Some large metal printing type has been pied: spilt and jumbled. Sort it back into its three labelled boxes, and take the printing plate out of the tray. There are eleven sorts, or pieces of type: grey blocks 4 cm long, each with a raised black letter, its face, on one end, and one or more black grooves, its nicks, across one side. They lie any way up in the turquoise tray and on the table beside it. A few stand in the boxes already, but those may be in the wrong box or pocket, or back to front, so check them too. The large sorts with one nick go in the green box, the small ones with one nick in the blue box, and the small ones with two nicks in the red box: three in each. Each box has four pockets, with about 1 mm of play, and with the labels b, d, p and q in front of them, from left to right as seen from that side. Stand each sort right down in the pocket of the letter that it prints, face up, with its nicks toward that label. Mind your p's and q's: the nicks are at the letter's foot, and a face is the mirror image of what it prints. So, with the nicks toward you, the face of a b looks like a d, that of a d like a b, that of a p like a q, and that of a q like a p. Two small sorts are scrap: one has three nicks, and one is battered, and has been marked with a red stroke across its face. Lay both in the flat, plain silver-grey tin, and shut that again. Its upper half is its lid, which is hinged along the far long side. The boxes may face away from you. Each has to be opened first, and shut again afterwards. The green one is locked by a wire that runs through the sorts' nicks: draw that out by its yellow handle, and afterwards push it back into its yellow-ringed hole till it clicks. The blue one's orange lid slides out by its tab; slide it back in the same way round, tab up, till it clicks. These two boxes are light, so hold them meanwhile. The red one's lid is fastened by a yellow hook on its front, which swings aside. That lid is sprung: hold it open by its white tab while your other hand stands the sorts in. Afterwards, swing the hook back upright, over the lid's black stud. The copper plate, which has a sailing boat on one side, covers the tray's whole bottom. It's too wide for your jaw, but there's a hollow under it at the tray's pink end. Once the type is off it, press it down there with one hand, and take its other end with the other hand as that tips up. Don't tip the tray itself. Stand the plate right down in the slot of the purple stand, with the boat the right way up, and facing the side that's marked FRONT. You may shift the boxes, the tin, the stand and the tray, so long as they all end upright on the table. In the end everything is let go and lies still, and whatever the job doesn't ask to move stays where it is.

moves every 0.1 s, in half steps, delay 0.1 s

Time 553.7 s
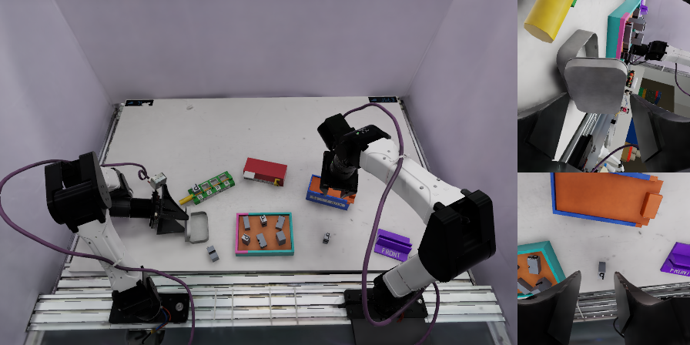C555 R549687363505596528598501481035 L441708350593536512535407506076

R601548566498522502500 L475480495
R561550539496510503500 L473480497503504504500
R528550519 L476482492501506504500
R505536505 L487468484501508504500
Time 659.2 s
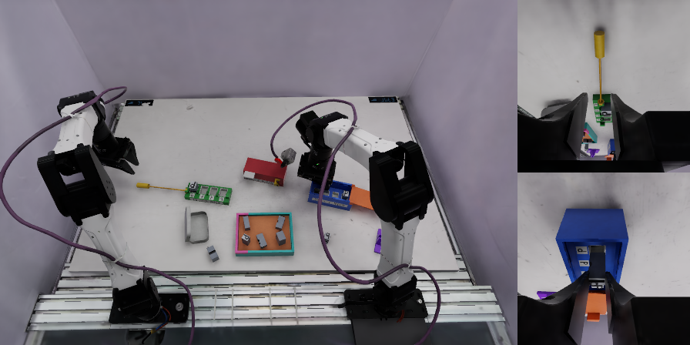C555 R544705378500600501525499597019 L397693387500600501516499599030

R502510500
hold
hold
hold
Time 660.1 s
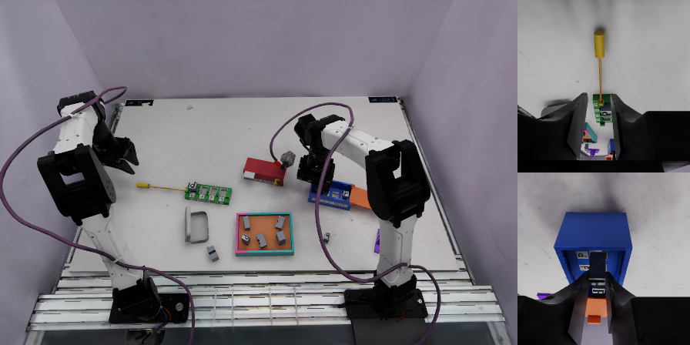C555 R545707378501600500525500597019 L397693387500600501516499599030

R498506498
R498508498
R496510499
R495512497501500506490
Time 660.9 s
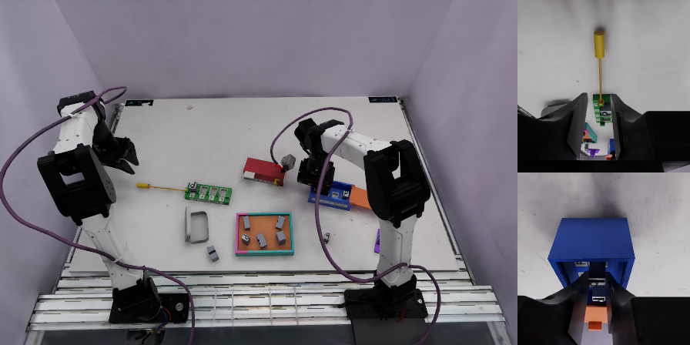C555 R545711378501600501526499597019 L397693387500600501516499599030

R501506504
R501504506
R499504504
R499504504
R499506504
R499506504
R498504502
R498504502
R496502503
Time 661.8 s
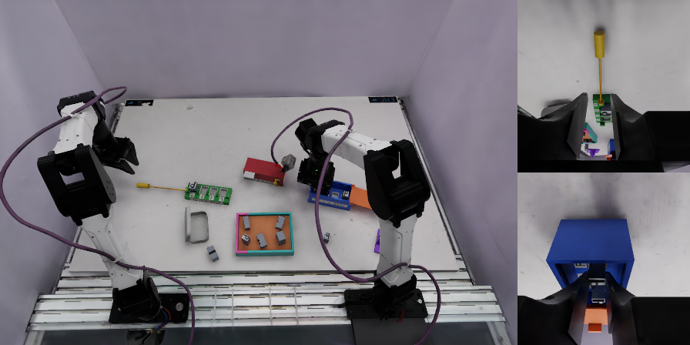C555 R545711378500600500526499596019 L397693387500600501516499599030

hold
hold
hold
hold
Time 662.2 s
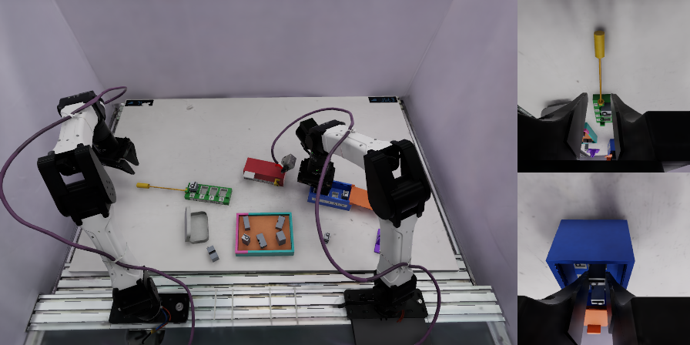C555 R545711378499600500526500597019 L397693387500600501516499599030

R498500500500500500514
R498500500500500500509
R498500500500500500509
hold
R506498497
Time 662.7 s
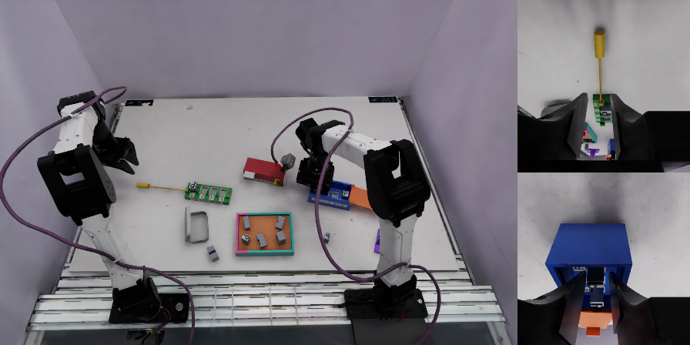C555 R544712379498600501526500597028 L397693387500600501516499599030

R506498497
R505498495
R507498493
R507488493
R505478493
R507474493
R505470495497500496500
R502462502
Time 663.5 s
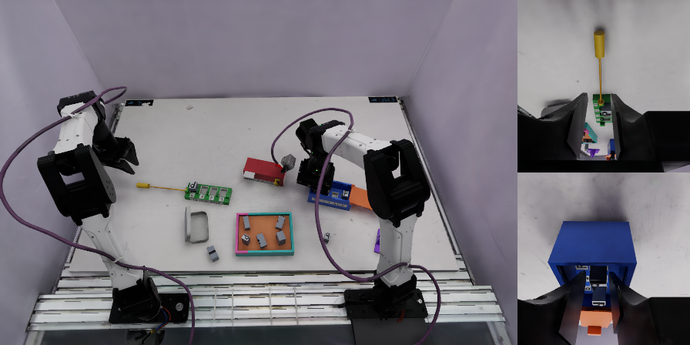C555 R545712377499600499526501597028 L397693387500600501516499599030

R499456506
R501458504
R505460495500502498500
R507448495502506498500
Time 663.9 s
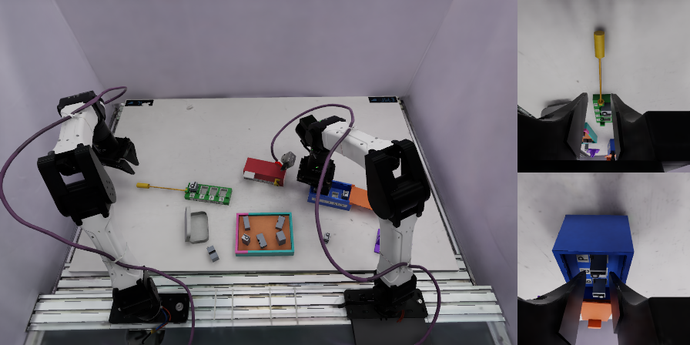C555 R545708377499600498526502597028 L397693387500600501516499599030

R506432497504510497500
R477416496514518499500
R449404492520528500500
R415420464526538499500
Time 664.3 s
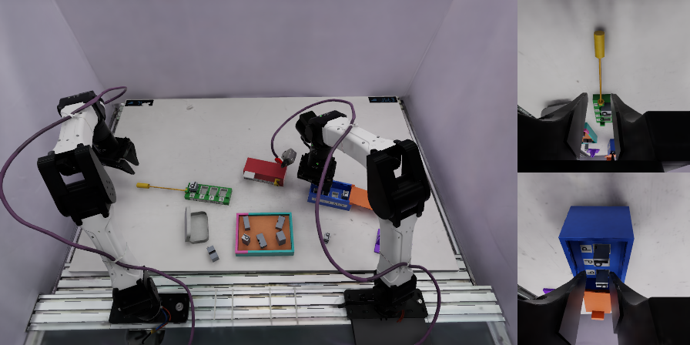C555 R544704377501600497529502596028 L397693387500600501516499599030

R382434438531544500500
R365452414531548504506
R360466407532554506506
R362476411533558512507
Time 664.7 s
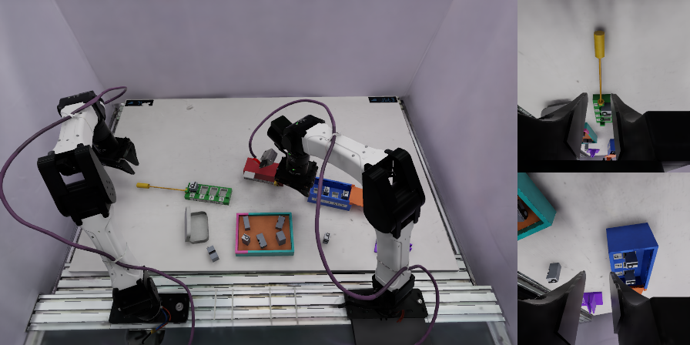C555 R526697367502600507541493591031 L397693387500600501516499599030

R358480420534562516500
R356480422533562524505
R353476425532562528500
R345476428531560535500
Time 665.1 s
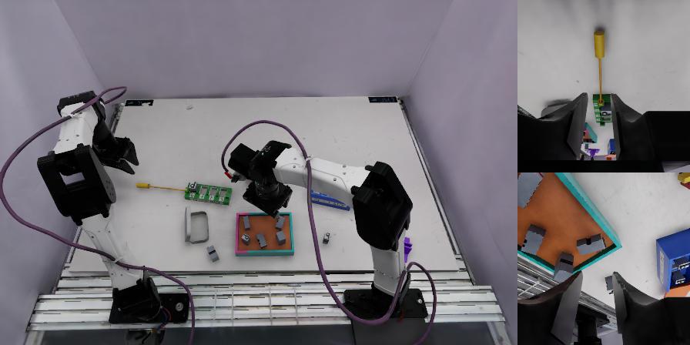C555 R505696351501599517558486580037 L397693387500600501516499599030

R338480430530560539500
R333484429525556544500
R327482430522554549500
R337492440518546549500
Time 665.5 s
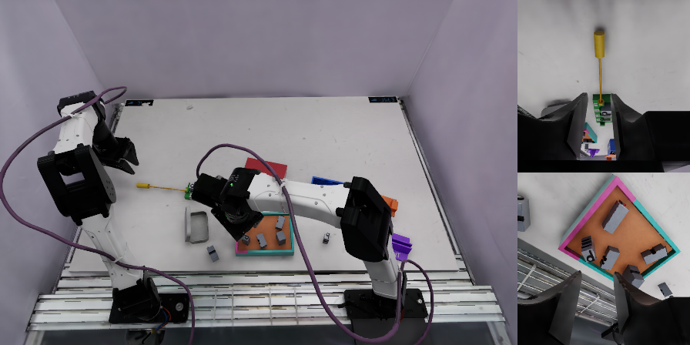C555 R483696336492596527574488566038 L397693387500600501516499599030

R350502450515538548500
R400536471511530535500
R441560489508524521500
R470558504509518515500
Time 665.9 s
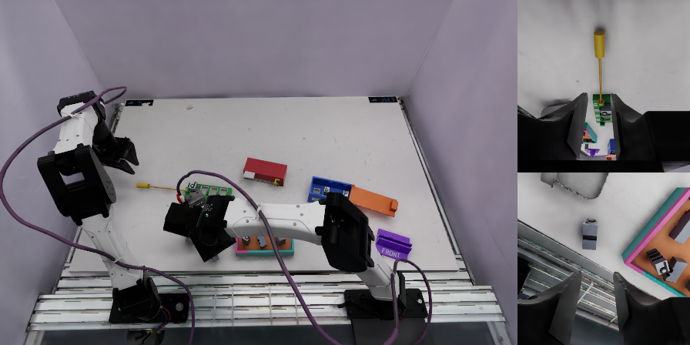C555 R465700326481593532583498556038 L397693387500600501516499599030

R486552511510514508500
R486530511510510508500
R480508512510508510500
R482498510510506508500
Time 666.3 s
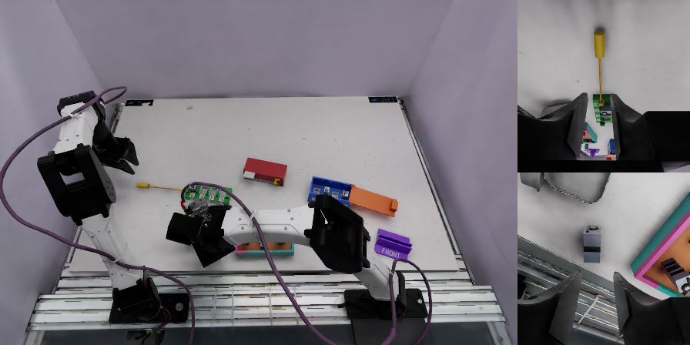C555 R464708326482593533585499552038 L397693387500600501516499599030

R487496509509506506500
R491496508509506504500
R491498506507504505500
R494498503505502503500
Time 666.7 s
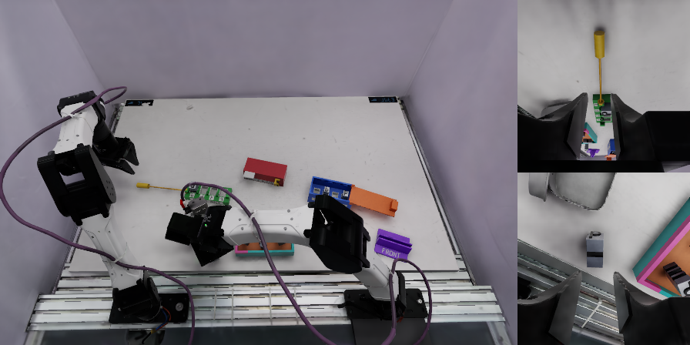C555 R463708327480591535586500550038 L397693387500600501516499599030

hold
hold
hold
hold
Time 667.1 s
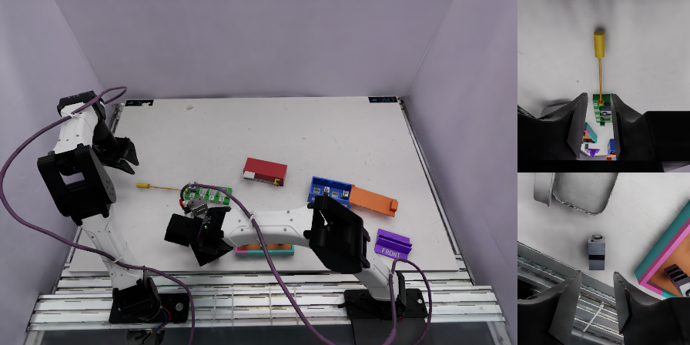C555 R462708327479591537587500550038 L397693387500600501516499599030

hold
R498510498500500502500
R494518499500502502500
R492518500
R492518500
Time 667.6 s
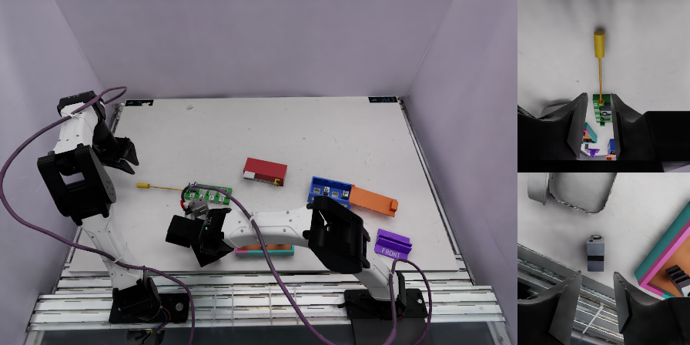C555 R462710327479591537587500549038 L397693387500600501516499599030

R494520499
R496524499
R498524498
R498526498
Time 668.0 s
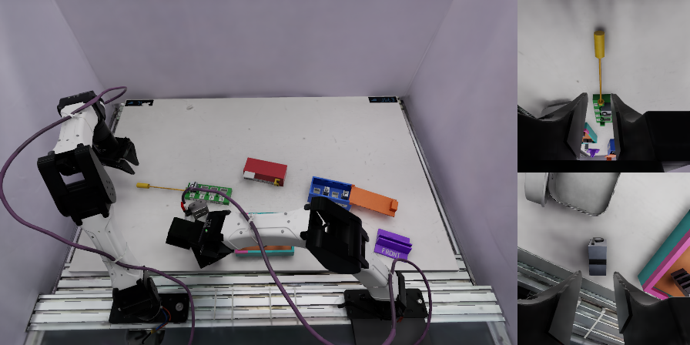C555 R462712327479590537587500549038 L397693387500600501516499599030

R502524500500502498500
R502522500
R500516500
R500512500
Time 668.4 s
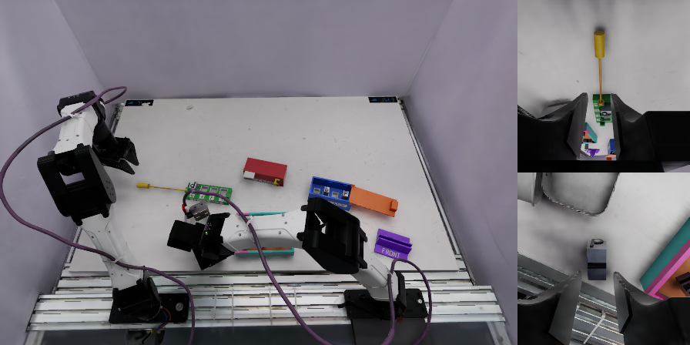C555 R462714327479590537587500548038 L397693387500600501516499599030

R498508500
R498506500
R500506500
R500506500
R500506500
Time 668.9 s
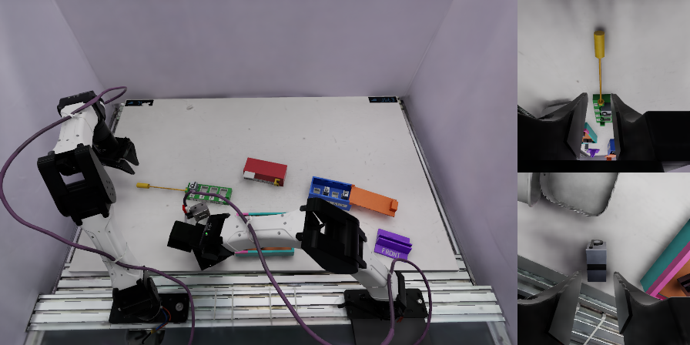C555 R462715327480590537588500548038 L397693387500600501516499599030

hold
hold
hold
hold
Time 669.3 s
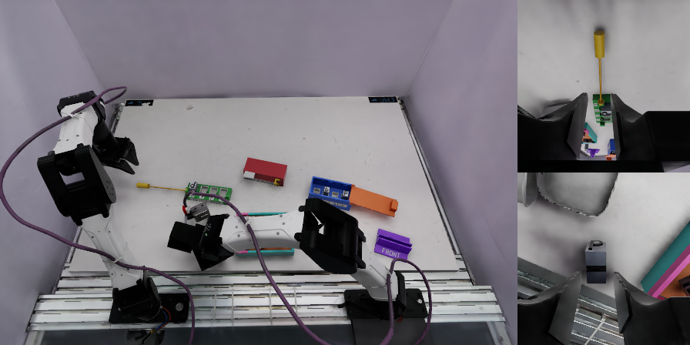C555 R462716327480591537588499548038 L397693387500600501516499599030

hold
R500498500500500500462 L506484497500506498500
R500498500500500500462 L513468495499512496500
R506500499500500498474 L548462486502536487500
R512502498499500494481 L584458480502558481500
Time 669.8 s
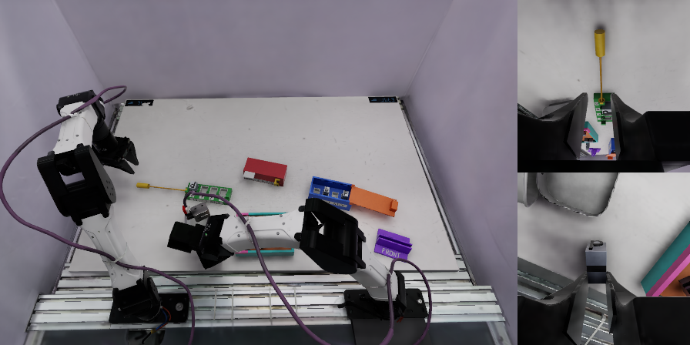C555 R462716327480591537588500548020 L397692387500600501518499598030

R504476497498498498481 L623462464505582475500
R498452498498496502481 L650454454510598469500
R469406516501494526490 L665450445513608465506
R438360537502492553490 L664450441515612462506
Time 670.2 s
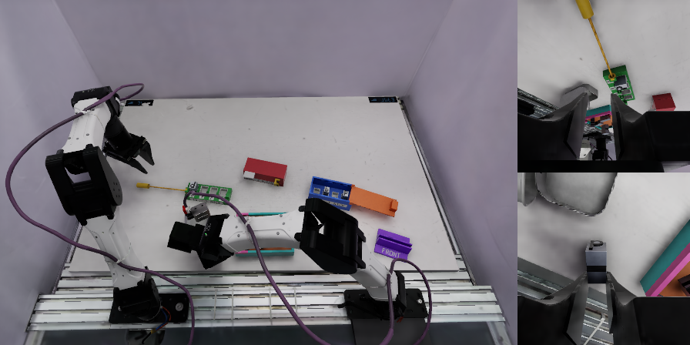C555 R463716327481591537588499548020 L413688384511599501551494586031

R451318565512490591490 L664454443515614462508
R475286589522486622490 L666458443515614460500
R526298611536486632490 L665464439512612459500
R528306623552486639490 L665468435510610457500
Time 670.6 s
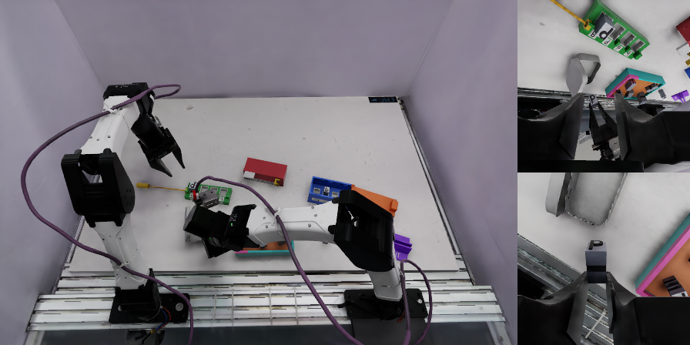C555 R465702332455580539584523550020 L438683378526596497586478546039

R524352613561486625490 L659460438514606457500
R540392600568486609490 L657454447517602454500
R542420579561488584490 L639462459514586458500
R536422568554490569490 L622478468510572466500
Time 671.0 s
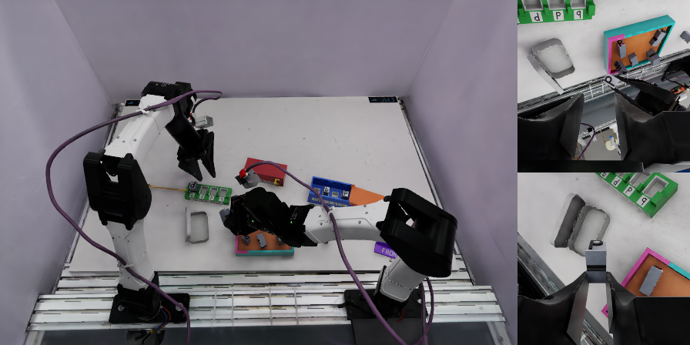C555 R474696346429549550570546554020 L462677370539591488592460495039

R510402551548492558490 L581506466498548478500
R479390531537488546490 L548520464489528488500
R470404512529488533490 L523518471489514494500
R478432502521488522490 L510514480489506496500
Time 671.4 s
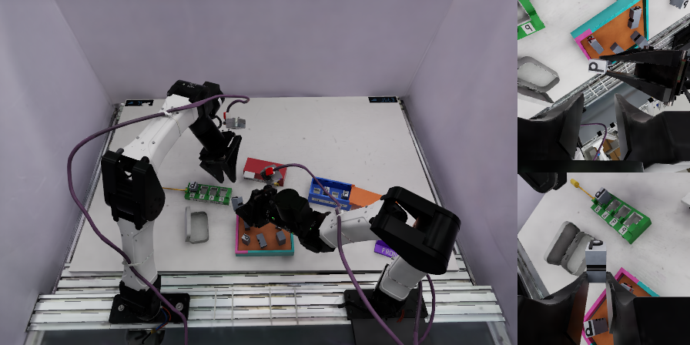C555 R480693354422527557562550560020 L475676366543588480584453472039

R486448503515490515490 L510508488491504496500
R488456502515490513490 L506506491493504495500
R490462502512492510490 L508506490493504495500
R492470502508496509490 L508506490493502495500
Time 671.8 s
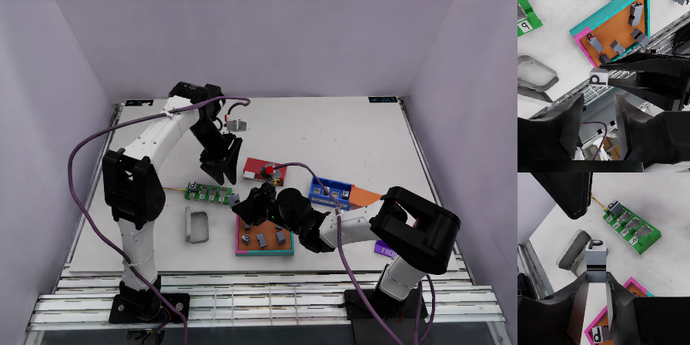C555 R478688354419520555557550565020 L475677365543588479583453471039

R496480503505498505490 L506506491493502495500
R501486504 L505508493493502497500
R501490504 L503506495
R503492504 L502504498
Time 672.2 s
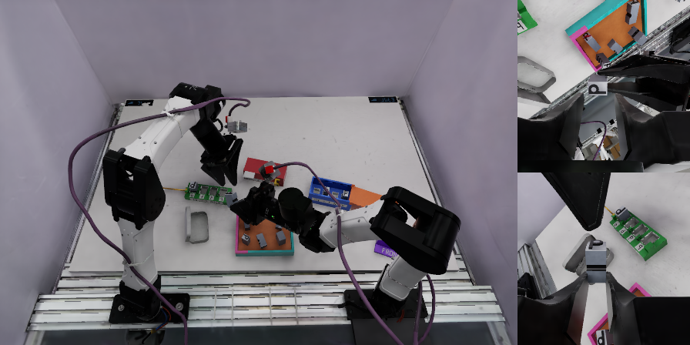C555 R477686354417517554554550568020 L476677364544587477582451472039

R501494504
R500494502
R500494502
R500494502
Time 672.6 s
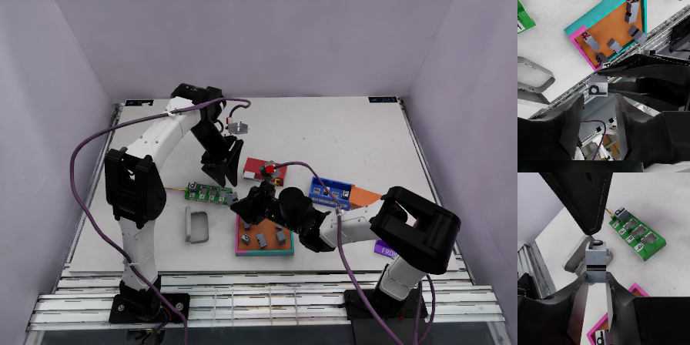C555 R477686354417516554554550568020 L476678364544586476582450472039

R500496502
hold
hold
hold
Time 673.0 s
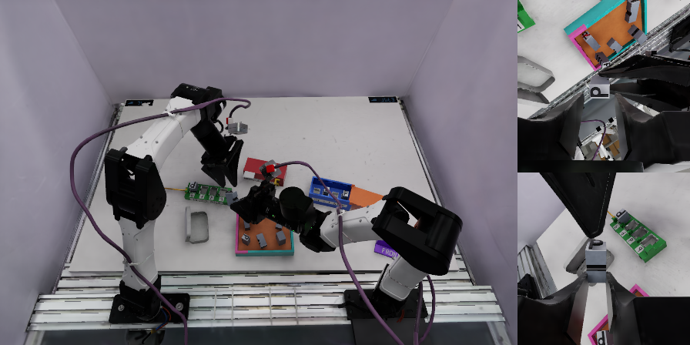C555 R477685354417516554554550568020 L476678364544586475582450472039

L504506499502498500500
L507512497504496497500
L508520486
L511520482504496497500
L511504482507496497500
L509492486511496496500
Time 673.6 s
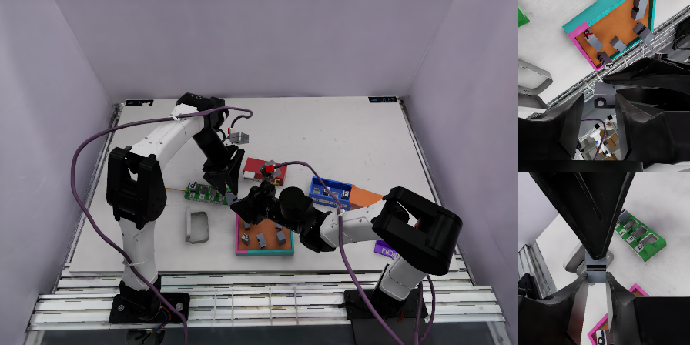C555 R477686354417516554554550568020 L476684360543585470583450474039

L507484495511496496500
L504482501511496496500
L505480505511496496500
L505482505509496496500
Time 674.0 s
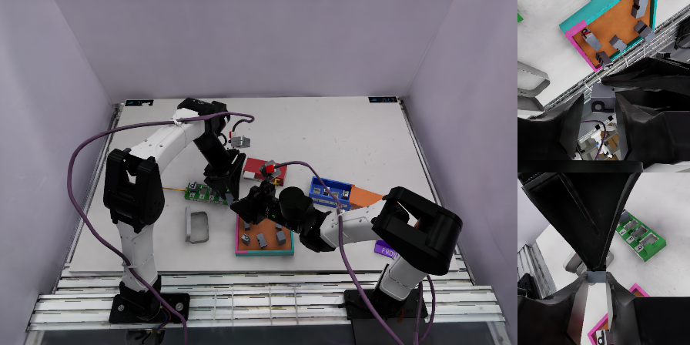C555 R477685354417516554554550568020 L476685358543586471582450474039

L503480504509496496500
L503480504509494496500
L502482502507496497500
L502486502506496499500
